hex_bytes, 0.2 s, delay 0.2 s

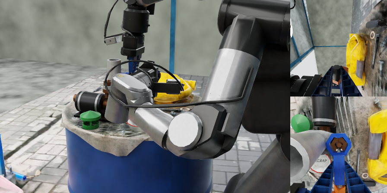R -43 277 1161, -9 100 2, 31 1 95, 22. L 41 262 1094, 40 0 91, 0 100 0, 15. Camera 430, 0 29 96, 100 0 0

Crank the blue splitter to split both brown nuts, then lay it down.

800800800800800800FFF7EE8DC8758047FD806FFF
